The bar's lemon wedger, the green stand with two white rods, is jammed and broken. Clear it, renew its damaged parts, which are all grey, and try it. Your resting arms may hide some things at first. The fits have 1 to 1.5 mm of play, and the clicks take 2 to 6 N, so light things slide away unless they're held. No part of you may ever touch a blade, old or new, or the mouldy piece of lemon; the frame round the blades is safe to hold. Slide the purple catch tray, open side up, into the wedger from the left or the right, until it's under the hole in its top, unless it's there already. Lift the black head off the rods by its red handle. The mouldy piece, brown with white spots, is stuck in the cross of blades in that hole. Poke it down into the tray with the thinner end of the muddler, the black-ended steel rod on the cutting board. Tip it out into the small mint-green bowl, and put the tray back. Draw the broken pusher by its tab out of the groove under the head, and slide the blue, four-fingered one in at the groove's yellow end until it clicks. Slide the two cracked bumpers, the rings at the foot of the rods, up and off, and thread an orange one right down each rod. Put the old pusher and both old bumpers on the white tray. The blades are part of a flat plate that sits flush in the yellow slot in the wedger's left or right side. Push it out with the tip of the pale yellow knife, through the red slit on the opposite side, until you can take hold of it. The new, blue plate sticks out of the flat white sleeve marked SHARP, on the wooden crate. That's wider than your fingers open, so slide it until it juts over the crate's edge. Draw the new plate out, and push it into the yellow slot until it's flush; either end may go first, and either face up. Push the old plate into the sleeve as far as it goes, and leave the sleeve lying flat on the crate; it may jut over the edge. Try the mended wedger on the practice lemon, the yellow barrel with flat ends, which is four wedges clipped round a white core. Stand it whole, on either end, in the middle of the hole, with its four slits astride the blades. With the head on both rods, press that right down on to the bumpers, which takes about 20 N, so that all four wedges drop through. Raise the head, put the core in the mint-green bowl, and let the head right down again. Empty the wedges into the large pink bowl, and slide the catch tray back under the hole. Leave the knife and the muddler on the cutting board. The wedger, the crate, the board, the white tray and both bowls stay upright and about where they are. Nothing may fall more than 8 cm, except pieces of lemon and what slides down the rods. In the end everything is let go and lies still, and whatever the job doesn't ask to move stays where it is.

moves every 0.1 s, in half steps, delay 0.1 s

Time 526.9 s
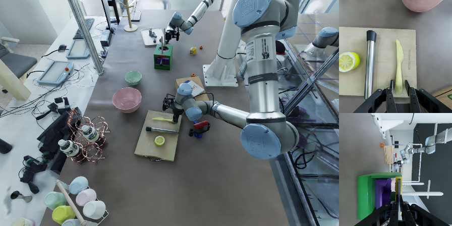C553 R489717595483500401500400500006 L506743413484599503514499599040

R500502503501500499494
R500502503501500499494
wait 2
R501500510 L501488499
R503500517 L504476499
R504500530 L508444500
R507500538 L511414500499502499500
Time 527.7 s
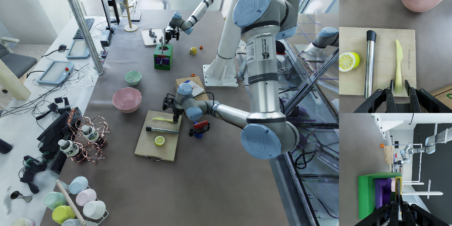C553 R489717596483500401500400500006 L507742413484599503514499599040

R507500544 L527398513499508499540
R507498547 L539392526497514497540
R508498551 L566398550496528496540
R508498554 L588406573496538493540
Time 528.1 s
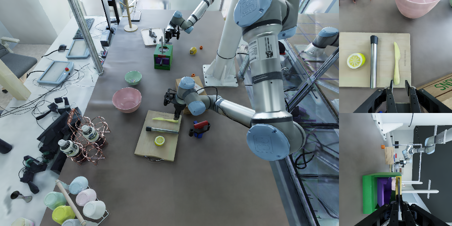C553 R490717601483501401499400500006 L510731415485599503517500599046

R509498564 L614414599493552490536
R511498571 L631420616493560487521
R512496578 L645434627492566486507
R512496584 L653444633492570486508
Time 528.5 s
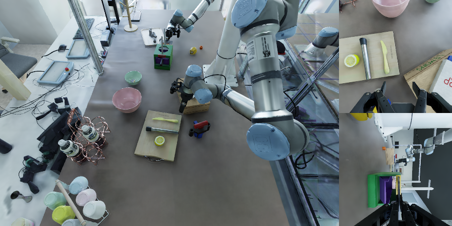C553 R492717608483501401499400499006 L522721426489599503535501594083

R515496586 L646462629492568486500
R513496588 L640474623493564487500
R516494582497502500494 L621484606494556489500
R518492578497504500494 L604490591496548490500
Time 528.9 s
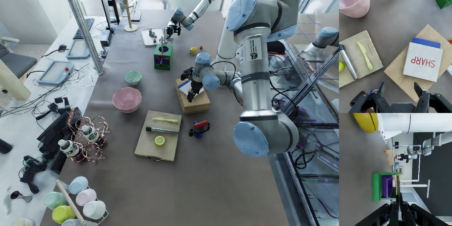C553 R493717618483501401499400499006 L539716441496600501560502580088

R532478561497514500494 L579494569496536493500
R545464548499522501494 L556496551497526494500
R559458520499532501494 L535496533499516496500
R571460498500540500494 L521498519500510497500
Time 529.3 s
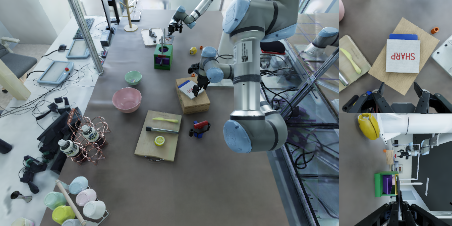C553 R497715626479500402499400500006 L550715450499600500573500569088

R581470463500548500494 L510498510
R591478436500554500494 L506498506
R598486415501558501494 L503498503
R603492402501562501494
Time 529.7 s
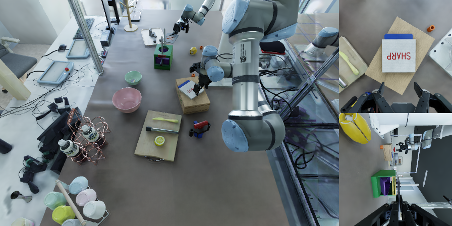C553 R506712623461499408499400501006 L552715452500600500575500567088

R606496399503564500494
R606498399503564500494
R586500405501556499494
R566502407501550499494
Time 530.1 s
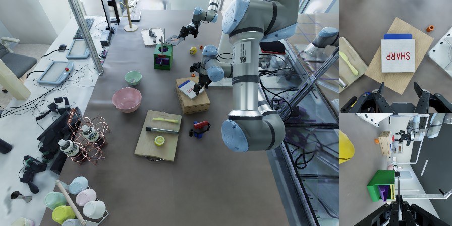C553 R518711610439499421500400501006 L552715452500600500575500566088

R525504408501536499494
R491504408501526499494
R458504409501518499494
R440502410500512500494
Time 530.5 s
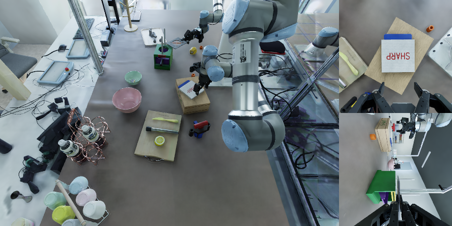C553 R523712599426500432500400500006 L552715452500600500575500566088

R436500423500508500494
R438502434
R447504449
R455506460
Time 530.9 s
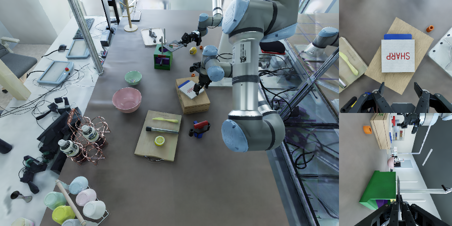C553 R516712590424500435500400500006 L552715452500600500575500566088

R459508467
R463510471
R469510477
R475508480
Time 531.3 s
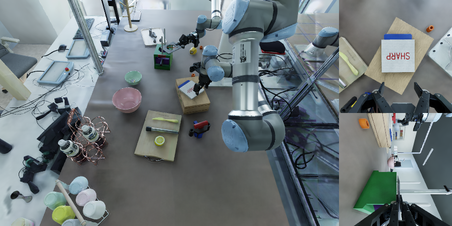C553 R511713586424500435500400500006 L552715452500600500575500566088

R482506487
R489502491
R493500496
R497500497
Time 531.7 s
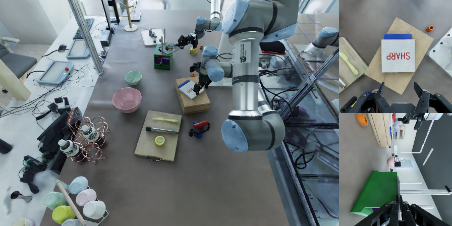C553 R509714584424500435500400500006 L552715452500600500575500566088

hold
R499500499500500500524
R500500500500500500524
R500500500500500500524
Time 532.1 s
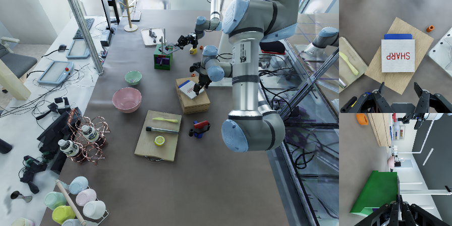C553 R509714584424500435500400500006 L552715452500600500575500566088

R500500500500500500524
R500500500499500501520
hold
hold
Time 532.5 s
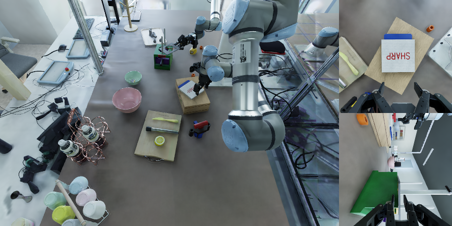C553 R509714584424500435500400500030 L552715452500600500575500566088

hold
hold
hold
hold
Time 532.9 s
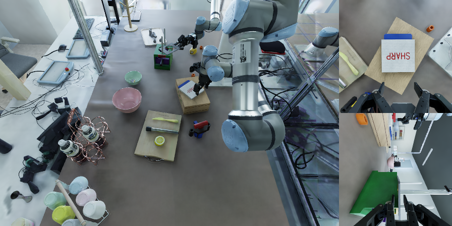C553 R509714584424499435500400501029 L552715452500600500575500566088

R508500509 L499512501
R518500516 L499524501
R539496531 L497546503
R558492542 L497566506
R561474530499496499500 L497572506
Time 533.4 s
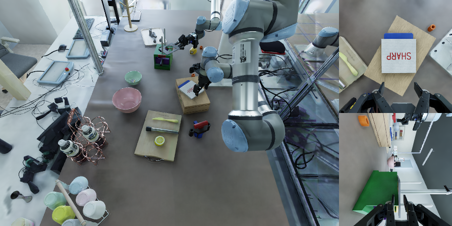C553 R511714586424499435500400500029 L551717452500600500575500566088

R558458516499492499500 L500570506
R544424479499484499500 L497558508
R533398448500476500500 L496546510
R529390410501466499500 L489532514500504500500
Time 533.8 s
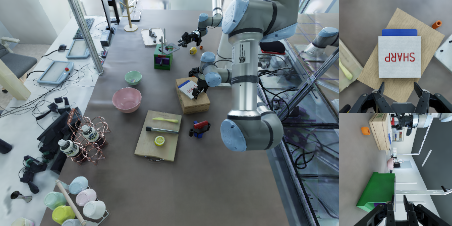C553 R518709588426499433500400501029 L551726452500600500575500566088

R525390383500460500500 L480520517500508500500
R527416350500450500500 L466510517500520500500
R528440323500442500500 L452504517500530500500
R531470307500436500500 L443502516500540500500
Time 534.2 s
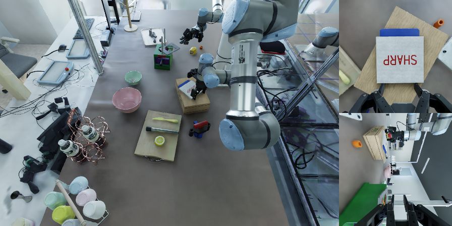C553 R521697575437500422500400500029 L549729454500600500577500564088

R533492297500434500500 L438500519500546500500
R530532308501436499500 L435500522500550500500
R528562321501440499500 L435500525500552500500
R524604347501450499500 L436500529500552500500
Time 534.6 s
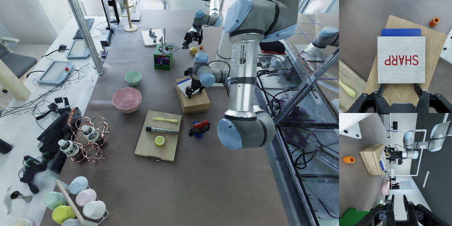C553 R525696551460499408500400501029 L541729456500600500587500549088

R520636369501456501500 L436500532500554500500
R516646394500466500500 L439500535500554500500
R513648414500472500500 L440498539500554500500
R508622428500480500500 L443498542500552500500
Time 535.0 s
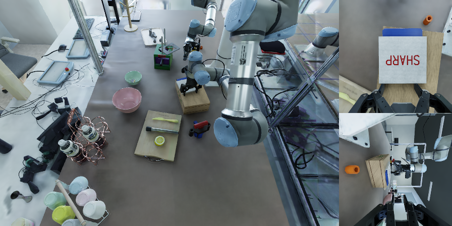C553 R528711535479500402500400500029 L534729460500600500596500529088

R503598432500484500500 L446498545500552500500
R499564442500490500500 L457500548500542500500
R496536448 L467500552500534500500
R496518462 L478500549500522500500
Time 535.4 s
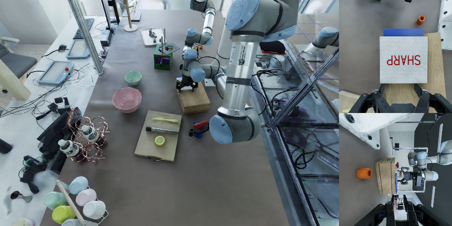C553 R528724527486500401500400500029 L527729465500600500600500508088

R497508475 L487500547500514500500
R497502486 L494500534500506500500
R497500491 L497500523
R499498496 L500490511
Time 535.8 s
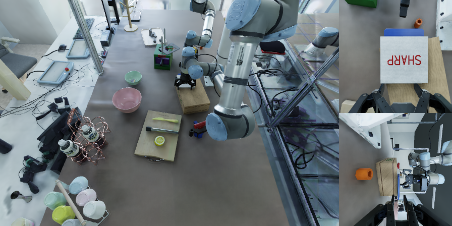C553 R528726523487500401500400500029 L525729470500600500600500501088

R499498496 L501478504
L503460500
L501442499
L500444517
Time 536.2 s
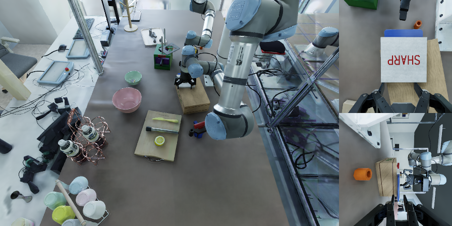C553 R528725522487500401500400500029 L525727471500600500600500501088

L501450535
L501462569
L502472599
L500482612
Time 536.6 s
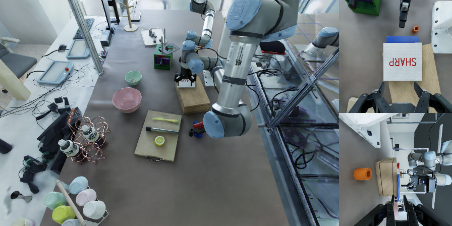C553 R528725522487500401500400500029 L525721474500600500600500501088

L503490615
L503492595
L504494575
L504496550
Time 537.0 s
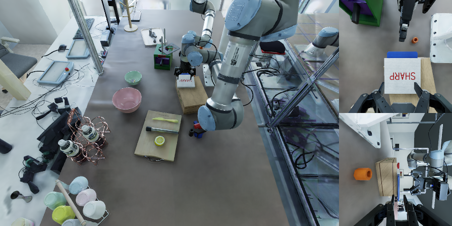C553 R528725523487500401500400500029 L525719487499600500600501501088

L503498531
L503500517
L503500509
L503500506
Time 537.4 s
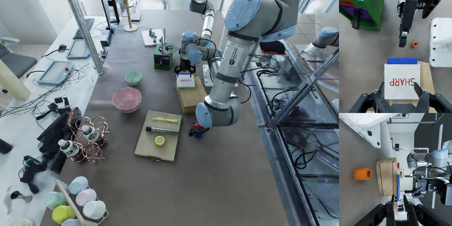C553 R528725523487500401500400500029 L525719491499600500600501501088

L504500504
L503500503
hold
hold
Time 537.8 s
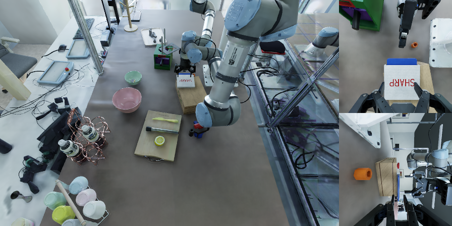C553 R528725523487500401500400500029 L525718492500600500600500501088

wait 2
L501502510
L503504520
L508510545
L511514568
L512518584
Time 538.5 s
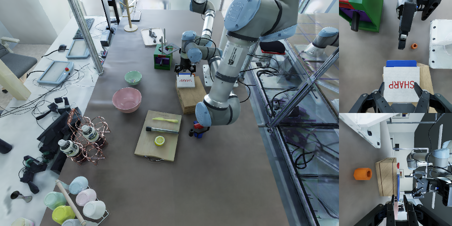C553 R528725523487500401500400500029 L526719495500600500600500501088

L515518592
L512522581
L511524565
L507528544
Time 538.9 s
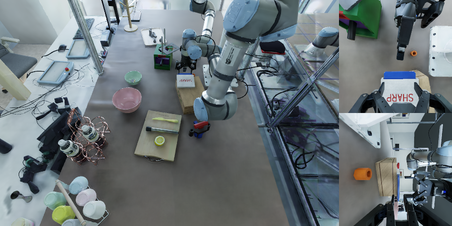C553 R528725523487500401500400500029 L527721505500600500600500501088

L503532528
L501532516
L500530508
L500522506
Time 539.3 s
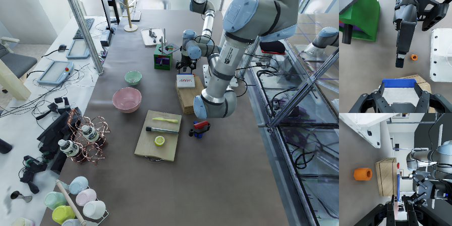C553 R528725523487500401500400500029 L528725509500600500600500501088

L500514503
L500508500
L500504500
hold
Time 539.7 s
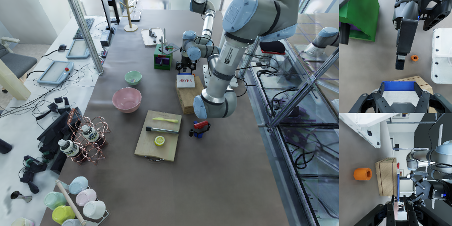C553 R528725523487500401500400500029 L528727509500600500600500501088

R500500492
R500500483
R502502470500498500500
R502502459500496500500
R502502451
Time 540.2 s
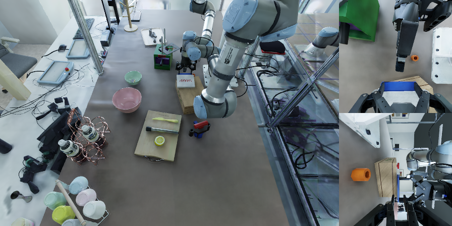C553 R528725521487500401500400500029 L528727509500600500600500501088

R502502445500494500500
R500502443
R502502442500494500500
R500502449
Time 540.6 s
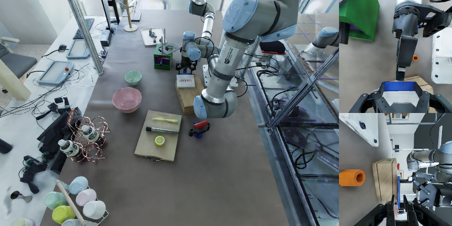C553 R528725514489500401500400500029 L528727509500600500600500501088

R499500453
R499500467
R499500479
R500500489500498500470
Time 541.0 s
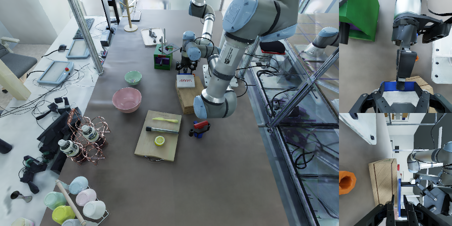C553 R528725509491500400500400500029 L528727509500600500600500501088

R500502494500498500470
R500502497500498500470
R499500501
R497498503500500500478
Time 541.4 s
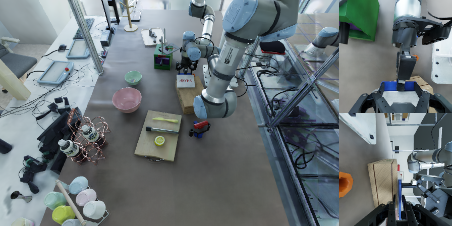C553 R529726507491500400500400500014 L528727509500600500600500501088

R499500504500500500493
R499500504500500500494
R499500504500500500494
hold
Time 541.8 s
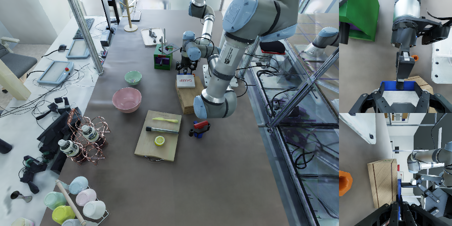C553 R528726507492500400500400500006 L528727509500600500600500501088

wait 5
R501500501
R501500507
R501500516
R501500524
